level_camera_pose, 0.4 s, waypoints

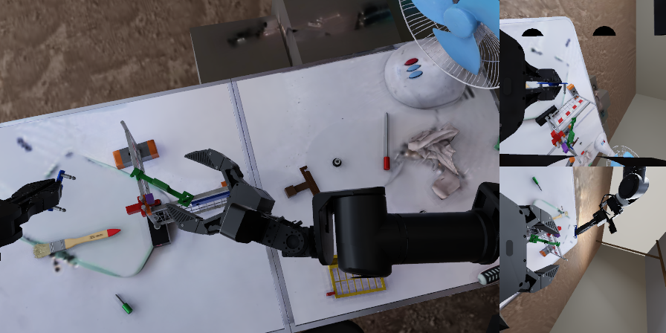R -123 865 281, -82 34 46, 36 -31 88, 84. L -376 954 295, 34 71 62, 93 -18 -31, 9. Camera 1112, 0 94 34, 100 0 0
R469716320418534546536469588084 L406738324534571562593482469009

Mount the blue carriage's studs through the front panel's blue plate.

R448713316411518541530455584084 L425721323553556564585468458000
